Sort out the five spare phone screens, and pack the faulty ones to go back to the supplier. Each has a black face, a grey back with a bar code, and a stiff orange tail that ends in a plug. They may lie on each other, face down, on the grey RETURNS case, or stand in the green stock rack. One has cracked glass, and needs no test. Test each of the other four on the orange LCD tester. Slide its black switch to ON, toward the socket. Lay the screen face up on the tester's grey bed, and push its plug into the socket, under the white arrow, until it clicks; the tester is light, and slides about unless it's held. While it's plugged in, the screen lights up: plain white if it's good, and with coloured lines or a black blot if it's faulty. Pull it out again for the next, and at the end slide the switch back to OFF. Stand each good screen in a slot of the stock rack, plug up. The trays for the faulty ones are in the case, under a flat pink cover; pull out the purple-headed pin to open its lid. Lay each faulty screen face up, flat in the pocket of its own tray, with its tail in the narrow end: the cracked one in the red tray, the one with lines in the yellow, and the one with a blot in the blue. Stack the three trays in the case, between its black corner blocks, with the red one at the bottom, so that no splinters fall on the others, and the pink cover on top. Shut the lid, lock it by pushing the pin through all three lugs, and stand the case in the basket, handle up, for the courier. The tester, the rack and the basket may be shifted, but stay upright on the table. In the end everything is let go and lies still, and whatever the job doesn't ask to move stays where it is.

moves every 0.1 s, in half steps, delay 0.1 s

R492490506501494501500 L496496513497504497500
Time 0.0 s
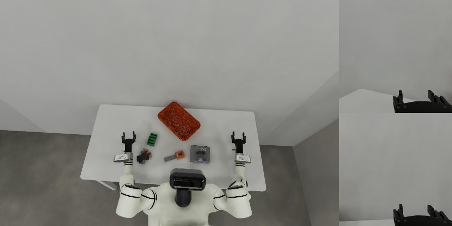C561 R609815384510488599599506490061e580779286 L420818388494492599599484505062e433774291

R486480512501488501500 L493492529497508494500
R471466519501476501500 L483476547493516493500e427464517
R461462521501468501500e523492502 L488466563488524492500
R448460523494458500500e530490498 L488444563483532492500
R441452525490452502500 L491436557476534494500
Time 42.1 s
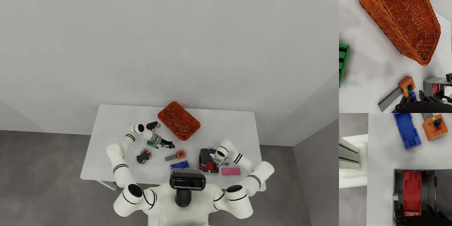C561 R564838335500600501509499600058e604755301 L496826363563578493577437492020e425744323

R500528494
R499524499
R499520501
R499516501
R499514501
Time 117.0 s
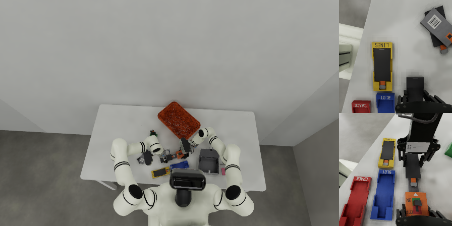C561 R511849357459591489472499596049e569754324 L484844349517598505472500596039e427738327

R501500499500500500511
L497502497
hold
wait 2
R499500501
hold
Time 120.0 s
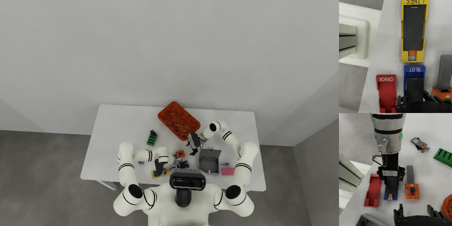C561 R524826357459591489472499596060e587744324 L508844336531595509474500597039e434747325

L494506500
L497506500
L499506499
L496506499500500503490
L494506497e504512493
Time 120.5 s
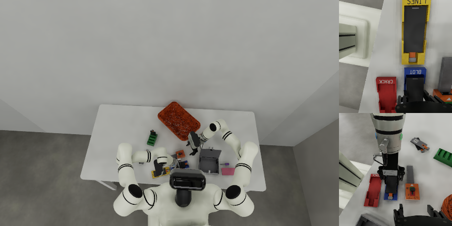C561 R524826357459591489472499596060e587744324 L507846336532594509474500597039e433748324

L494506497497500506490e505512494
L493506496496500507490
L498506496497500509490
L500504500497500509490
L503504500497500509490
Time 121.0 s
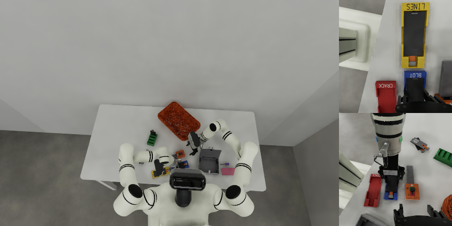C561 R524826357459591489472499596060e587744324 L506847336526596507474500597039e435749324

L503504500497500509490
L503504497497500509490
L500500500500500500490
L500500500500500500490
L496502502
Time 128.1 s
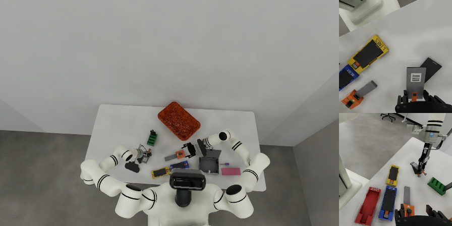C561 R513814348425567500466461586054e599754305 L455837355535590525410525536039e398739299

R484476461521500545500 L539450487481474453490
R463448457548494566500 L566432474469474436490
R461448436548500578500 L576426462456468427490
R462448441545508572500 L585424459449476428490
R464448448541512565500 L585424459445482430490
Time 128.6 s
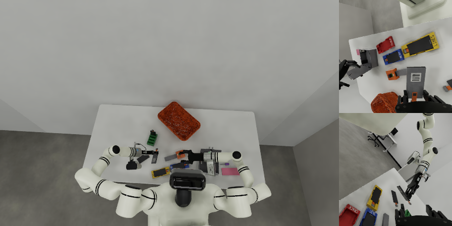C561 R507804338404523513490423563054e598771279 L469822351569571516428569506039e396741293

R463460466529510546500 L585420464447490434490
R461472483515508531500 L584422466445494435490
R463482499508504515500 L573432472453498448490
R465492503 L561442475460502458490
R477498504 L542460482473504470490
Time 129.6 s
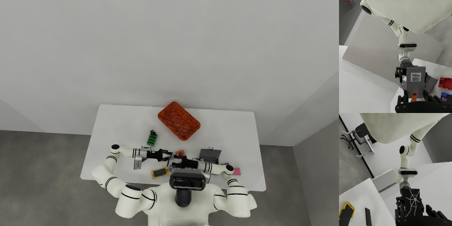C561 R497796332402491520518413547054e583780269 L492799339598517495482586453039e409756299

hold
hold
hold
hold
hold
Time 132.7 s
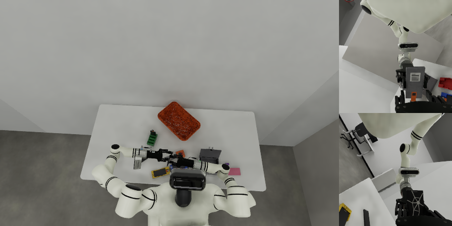C561 R490796334403491520518414547040e582780271 L492799339598517495482586453053e409755300

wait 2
L486498501
L472496501
L470496502
L477494504
R510514495491500486490 L466492504501500501500
R519530488482500472490e562472486 L451492506503500503500
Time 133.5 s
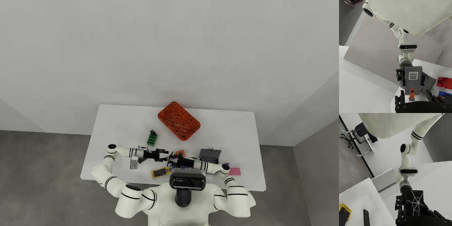C561 R491796334402493520517414549040e585779271 L486798339598517495483586453053e408754300

R533558482473502447490e600446492 L461492507525504515500
R546580480462504429490 L476490505545508528500
R549578483469504430490 L483492501560516542500
R538548494487502452490 L483502501538510530500
R538548497485504445490 L486498503542512531500
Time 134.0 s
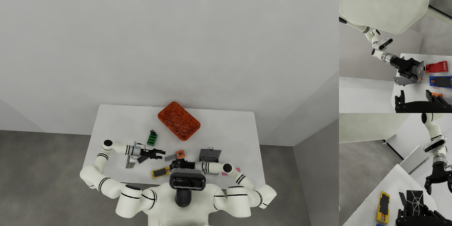C561 R498811329411542518484435574039e605765277 L480795340593537495463591483053e399743296

R542570487469512428490 L492500500558526543500
R550584487466516411490e438508628 L492490503565536550500
R562596495468528396490e382530650 L489492506564542551500
R564592508473534391490e332530660 L489490506560548553500
R553576508482530402490e311520638 L489490506554554553500e516398556
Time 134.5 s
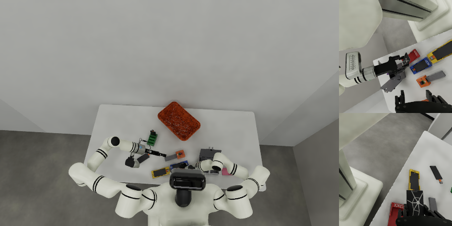C561 R509830322452587505467477592039e599761299 L479795340571571499436565540053e394726298

R524554495487518423490e321506593 L492486509550558552500e533402564
R514540483491506459490 L495482512544562552500
R512530484497498486490 L499482510540564551500
R515528492 L500484508528558543500
R503524497 L503486506520550535500
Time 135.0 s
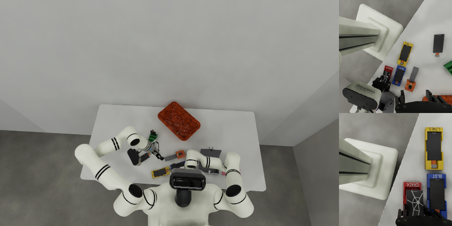C561 R518843321497600500475500597039e572764316 L477792340529596503456510589053e405706315

R496514499 L504492504512534525500
R497504500e502490510 L506494503509524517500
Re502488510 L503498500503512508500
hold
hold
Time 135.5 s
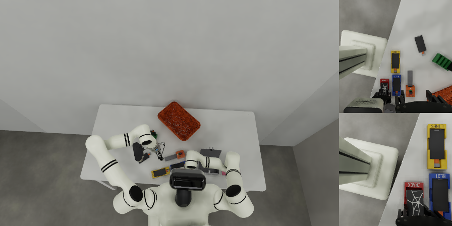C561 R518845321497600499475500597039e572764316 L478791340517598505472500596053e414702322

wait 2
R503504500
R504506501
R504506501
R501506501
R500506500
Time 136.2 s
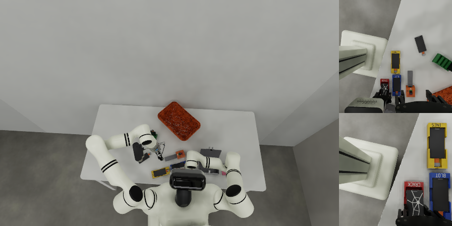C561 R518846321497600500474499597039e573764316 L478791340517598505472500596053e414702322

R499508499
R497506497500500503490e506492505
R494506497e507492507
R496504502499500504490
R494504500499500507490
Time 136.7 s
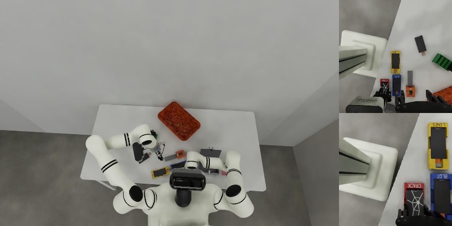C561 R517847321495600500474499597039e574763316 L478791340517599505472500596053e414702322

R499506499497500509490
R499506499497500509490
R501506499497502509490
R501504499497502509490
R503504500497502509490
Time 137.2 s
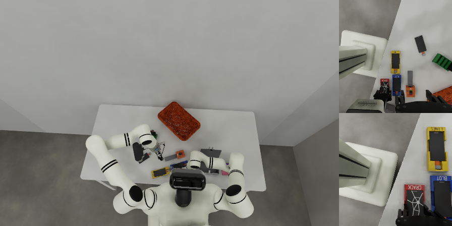C561 R517849321488599498474499597039e578764314 L478791340517599505472500596053e414702322

R500504500497500509490
hold
hold
hold
hold
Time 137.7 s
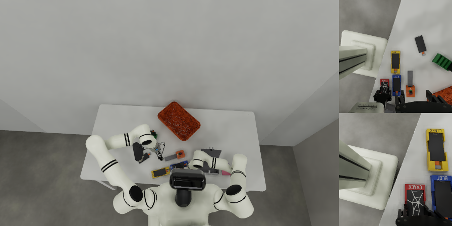C561 R517849321484599497474499597039e581764313 L478791340517599505472500596053e413703322

R499500501499502501514 L487518502500496500500
R500500500500500500511 L475536501500492500500
R501500501500500500508 L456566506500486500500
R500502500 L447586516500484500500
R499490501 L440600518500482500500
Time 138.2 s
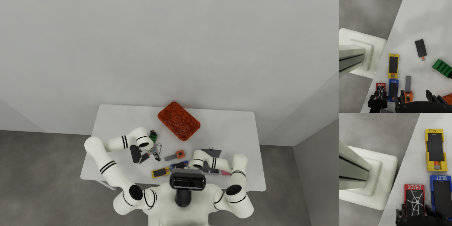C561 R517849321483599497475499597049e581764313 L471801342516599506466499594053e410707320

R497478503 L440602518499480499500
R497468500 L440604515499480499500
R498462496 L440604518499480499500
R498446487 L443602515499480499500
R501432482 L444600516499480499500
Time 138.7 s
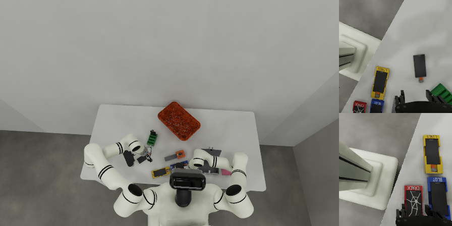C561 R516842320483598496475499597049e582762315 L455826348514599509451499587053e404721315

R505446513500498506511 L450580516499486499500e498542487
R506468546498498511511 L452560516500490500500e500528492
R506488590495500514508 L475538515
R503498615494500519500 L489532506
R502498627495504520500e493488513 L501516501
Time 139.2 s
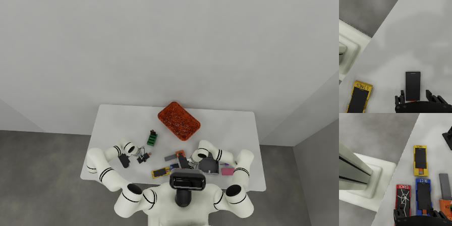C561 R516833333472596492471499596060e584756318 L444843352513599510444499583053e403731312

R500498623494504519500e472490521 L501506499
R496502598493502516500
R493502581495502514500
R493524546497502509500
R492544520
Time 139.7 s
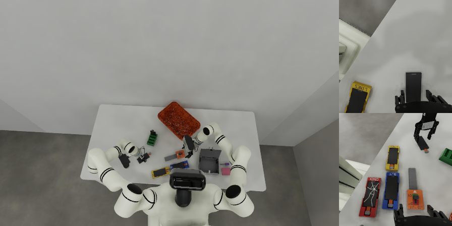C561 R517834356460591489472499596060e579753322 L444844352513599510444499583053e404732312

R487544502
R485534502
R486516501
R494506497
hold
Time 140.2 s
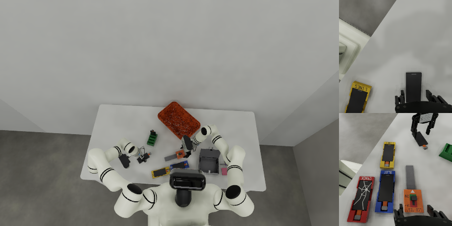C561 R514841358460591489473499596060e573755323 L444844352514599510443499582053e404732312

hold
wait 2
R496512499
R493524496
R490526493
R486524495
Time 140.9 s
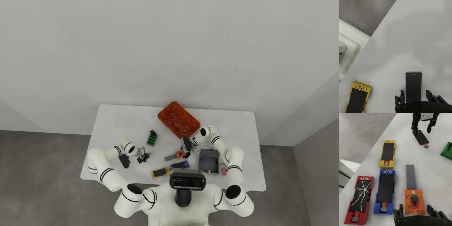C561 R514844357460591489473499596060e572756322 L444844352514599510443499582053e404732312

R487524496 L497510497
R487520499 L493520496
R492510500 L493526496
R494502500 L496526499
R496498502500500503475 L500516500
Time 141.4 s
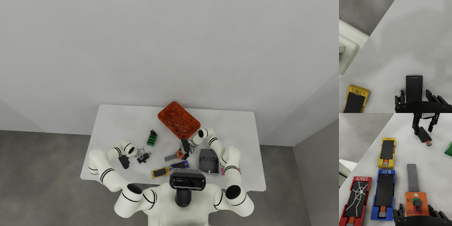C561 R511849357460591489473500596060e568758322 L443848352514599510443499582053e404734312

R499498501500500503475 L500506500
R499498501499500501484
R499500501500500500488
R499500501500500500488
R499500499500500500488
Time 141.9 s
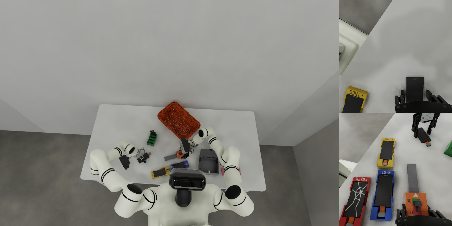C561 R511849357459591489473499596048e568757322 L443849352514599510443499582053e405736312

L500500500500500500478
L499500499500500500478
L499500499500500500485
L499500499500500500492
L499500499500500500493
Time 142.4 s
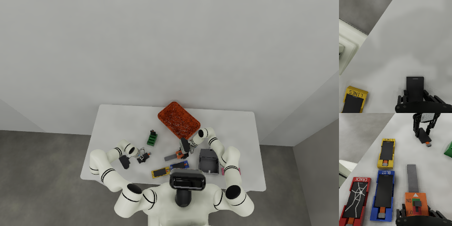C561 R511849357459591489473499596048e568758322 L443849352514599510443499582039e405735312

L500500500500500500493
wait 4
L500486503
L499472504
L510460504
L520456499500504500490
L558472499500516500490
L588490500500520500490
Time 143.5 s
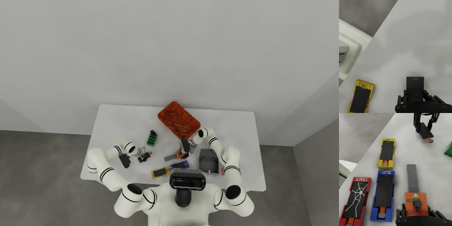C561 R511849357459591489473499596048e568758322 L447842351513599509446500584039e407732315

L623498497501528499490
L630498495501530499490
L626498494501528499490
L614500494500526500490
L586502495500520500490
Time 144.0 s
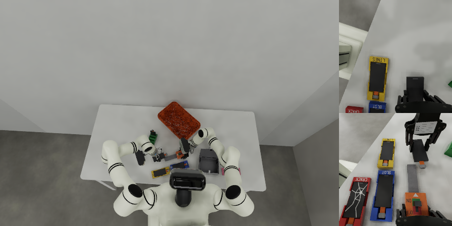C561 R511849357459591489473499596048e568758322 L474841351516599507464499593039e419735324

L568500495499516499490
L535512497500508500490
L520520499
L508524500
L511520502
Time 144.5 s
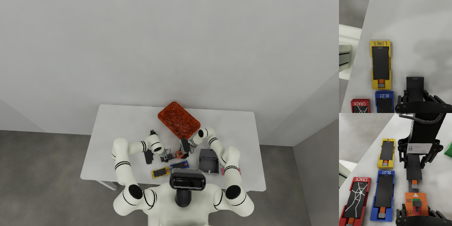C561 R511849357459591489473499596048e568758322 L485845350516599505473499596039e429738328

L509512503
L504504498
hold
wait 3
L507502504
L513504507
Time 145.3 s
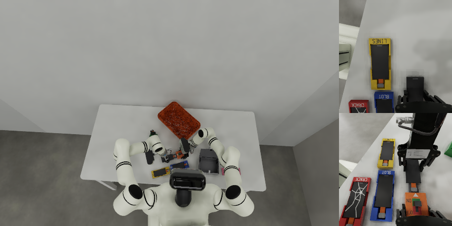C561 R511849357459591489473499596048e568758322 L486846350516599505473499596039e431740328

L520502505
L521500503
L524500503
L528498505
L528498505
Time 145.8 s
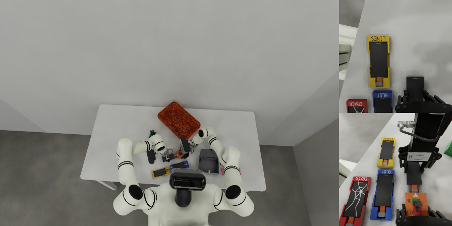C561 R511849357460591489473499596048e568757322 L489847351514599505473499596039e434740329

L521498503
L516498504
L506498503
L504498501
L504498501
L504498501
L504500501
L494500500
L484500496
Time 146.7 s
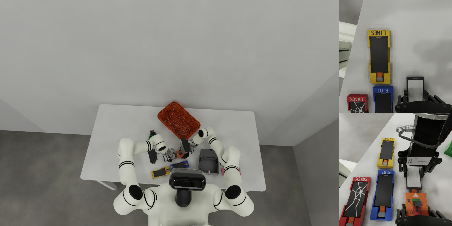C561 R511849357459591489473499596048e568758322 L491847352516599505473499596039e435741329

L476500494
L470502494
R506500505 L464502494
R509502505 L457504493
R507502504 L470488497
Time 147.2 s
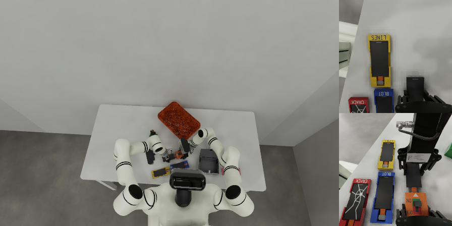C561 R511849357459590489473500596048e568758322 L487846351518598506473499596039e430740328

L490470502
L506458505
L506458505497498503490
L470474486497494503490
L431492469500492503490
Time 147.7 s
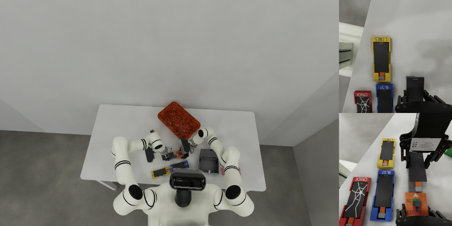C561 R511849357459591489473500596048e568757322 L487838351518598505472500596039e427735328

L388504453499488504490
L372504449499484504490
L362504443499482504490
L365504443499482504490
L363504441497482503490
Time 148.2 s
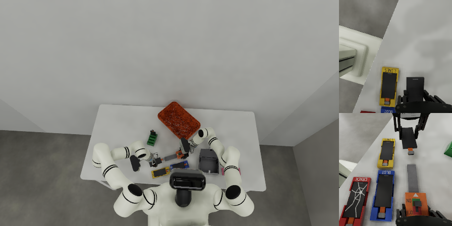C561 R511849357459591489473500596048e568757322 L460837338517598508461500592039e406728314

L366504441497482503490
L382508445497482503490e443472414
L403510448497486503490e459482424
L441532461497490503490
L467552474497494503490
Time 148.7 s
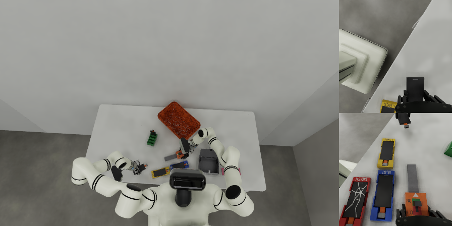C561 R511849357459591489473500596048e568757322 L437839329516598509452499587039e393723298

L490548488
L497538489
L498528493
L497524492
L496514493
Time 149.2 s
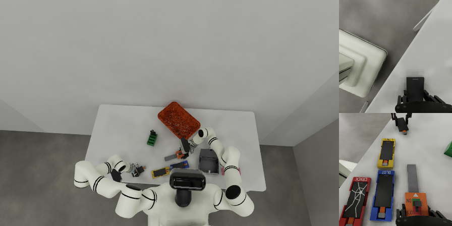C561 R511849357459591489473500596048e568757322 L435848328515598510450499587039e393729296

L495508490e498512490
L494504492e498508490
L492506488
L494504489
L494502489
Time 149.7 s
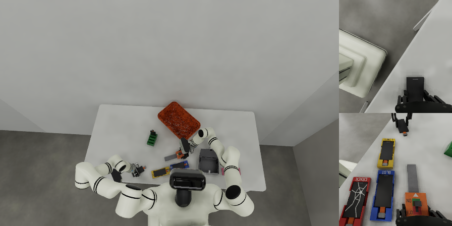C561 R511849357459591489473500596048e568757322 L435849328515598510450499587039e394731295

L494502492
L496502493
L497502494
L496502496
hold
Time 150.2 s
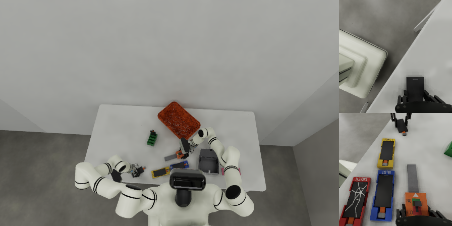C561 R511849357459591489473500596048e568757322 L435849327515598509450500587039e393731295

hold
L499500499500500500514
L499500499500500500513
L502498504500500500510
L503498506
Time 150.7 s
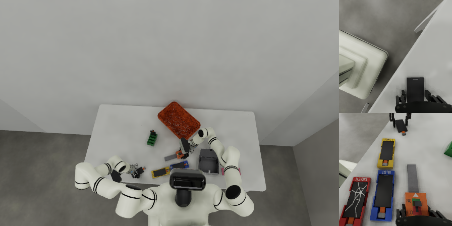C561 R511849357459591489473500596048e568757322 L434849326514599508450500587050e393731295

L503498506
L503500503
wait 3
L503498503493500513500
L504496504485500525500
L517492511476506543500
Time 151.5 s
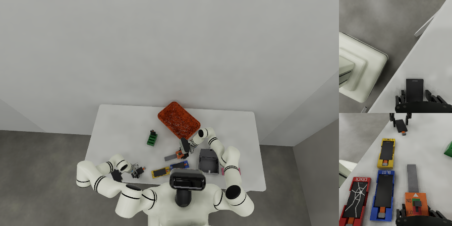C561 R511849357459591489473500596048e568757322 L433849326508600504448500586051e398733300

L517492511467504559500
L533492514463508561500
L534494510463506561500
L534498504469506551500e693566543
L534500499475504539500e681562502
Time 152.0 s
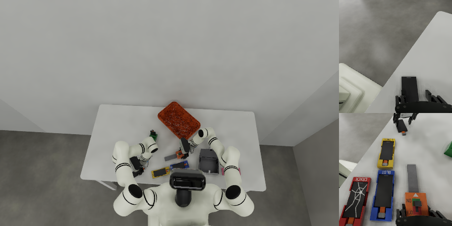C561 R511849357459591489473500596048e568757322 L434848330458587476449499586051e431744325

L521506489482502525500
L519508491492502512500
L511506494
L506502497
L501500499500500500480
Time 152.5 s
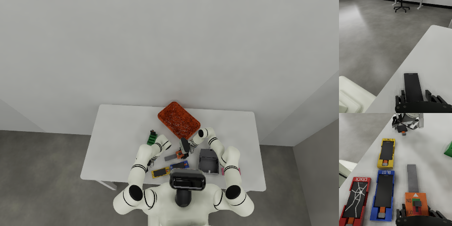C561 R511849357459591489473500596048e568757322 L438848329444577468450500587051e457753324

L500500500500500500480
L500500500500500500487
L497500500500500500493
L500500500500500500493
L500500500500500500493
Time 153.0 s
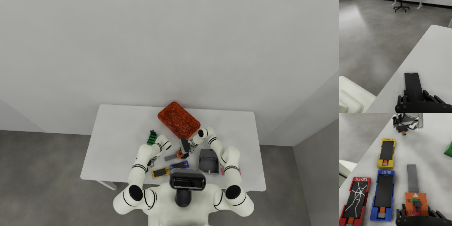C561 R511849357459591489473500596048e568757322 L438848329444577468450500587039e456752325

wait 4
L499484501
L497470503
L488438495
L487414482
L487416502514496497490
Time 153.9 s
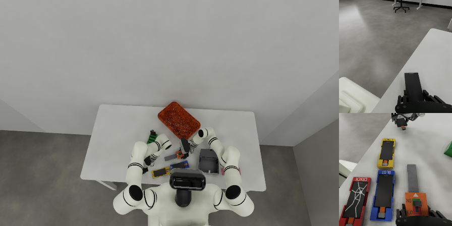C561 R511849357459591489473500596048e568757322 L438838327444577468451500587039e447746328

L495432526531492493490
L512460566553488481490
L525480597570484472490
L528488614575478463490
L530488615575478458490
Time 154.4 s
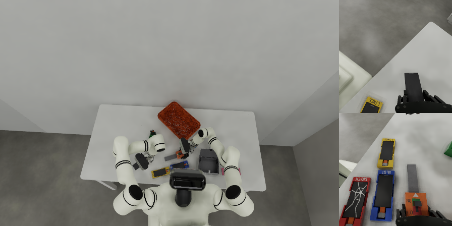C561 R511849357459591489473500596048e568757322 L444829341461592500439474575039e428735328

L528488616570476454490
L531490614565476448490
L528490611562478443490
L529494604557480438490
L522496588546484442490
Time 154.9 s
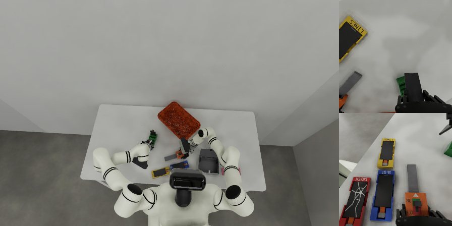C561 R511849357459591489473500596048e568757322 L454825372500585553412475540039e408739313

L520502573536488446490
L512510546523492464490
L508520521512496476490
L509520511505498488490
L500524503
